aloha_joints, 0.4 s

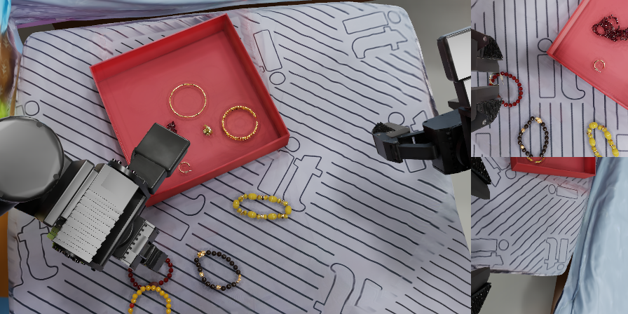R joints -32 -73 51 -131 -105 33 -59, 410 -248 173, 58 1 -82, 15 -98 9, 82. L joints -63 45 -84 -103 125 68 60, 314 153 77, 1 0 -100, -66 -75 -1, 17. Camera 160 40 869, 31 -6 -95, -18 -98 0
[-1.100, 0.777, -1.458, -1.806, 2.178, 1.186, 1.046, 0.21, -0.564, -1.274, 0.883, -2.295, -1.834, 0.580, -1.028, 1.00]

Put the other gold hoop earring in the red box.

[-1.211, 0.608, -1.400, -1.512, 1.945, 1.300, 0.786, 0.13, -0.564, -1.274, 0.883, -2.295, -1.834, 0.580, -1.028, 1.00]
